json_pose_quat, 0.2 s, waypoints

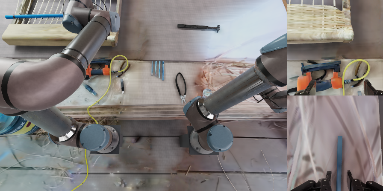R 347 -616 29, 3 -3 -100, -100 5 -3, 31. L 569 331 250, 2 0 -100, -4 -100 -1, 87. Camera -35 57 999, 32 1 -95, 1 -100 0
{"right": {"position": [0.347, -0.616, 0.029], "rotation": [0.001, 0.687, -0.726, 0.023], "gripper": 0.031}, "left": {"position": [0.569, 0.331, 0.250], "rotation": [0.002, -1.000, 0.020, -0.011], "gripper": 0.087}}

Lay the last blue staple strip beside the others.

{"right": {"position": [0.346, -0.614, 0.023], "rotation": [0.000, 0.690, -0.723, 0.023], "gripper": 0.000}, "left": {"position": [0.569, 0.331, 0.249], "rotation": [0.004, -1.000, 0.019, -0.012]}}
